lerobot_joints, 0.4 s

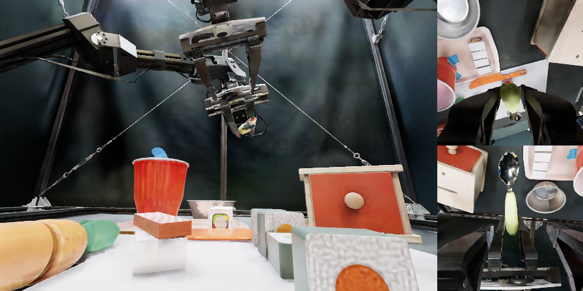R joints -4 31 -44 -24 112 -97, 113 -18 249, 37 -21 -91, 9 98 -19, 62. L joints 28 43 -57 -20 101 -58, 176 -44 194, -27 -18 -95, -15 -96 22, 20. Camera -205 2 57, 96 2 27, 1 -100 2
{"right_j1.pos": -3.8, "right_j2.pos": 30.6, "right_j3.pos": -43.7, "right_j4.pos": -23.7, "right_j5.pos": 112.3, "right_j6.pos": -97.0, "right_grip.pos": 100, "left_j1.pos": 27.7, "left_j2.pos": 43.0, "left_j3.pos": -56.8, "left_j4.pos": -20.0, "left_j5.pos": 100.9, "left_j6.pos": -57.6, "left_grip.pos": 32}

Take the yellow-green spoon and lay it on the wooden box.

{"right_j1.pos": -4.1, "right_j2.pos": 31.5, "right_j3.pos": -44.1, "right_j4.pos": -23.1, "right_j5.pos": 113.1, "right_j6.pos": -98.0, "right_grip.pos": 100, "left_j1.pos": 28.3, "left_j2.pos": 41.3, "left_j3.pos": -54.1, "left_j4.pos": -20.7, "left_j5.pos": 100.2, "left_j6.pos": -61.5, "left_grip.pos": 0}
